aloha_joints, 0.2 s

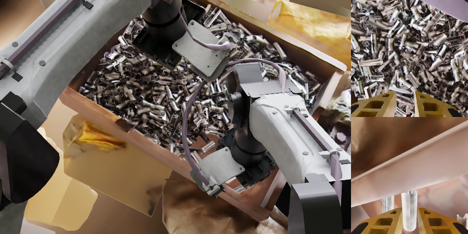R joints 22 119 77 -58 -1 -116, 306 -98 1, -16 -3 -99, 65 75 -13, 14. L joints -20 127 127 -80 6 91, 432 57 156, 12 -15 -98, -92 34 -17, 17. Camera 108 -28 702, 36 10 -93, 27 -96 0
[-0.345, 2.215, 2.210, -1.401, 0.108, 1.586, 0.18, 0.391, 2.071, 1.349, -1.013, -0.023, -2.023, 0.15]

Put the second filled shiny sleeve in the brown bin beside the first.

[-0.345, 2.221, 2.208, -1.399, 0.108, 1.579, 0.18, 0.405, 2.102, 1.342, -1.008, 0.000, -2.029, 0.00]
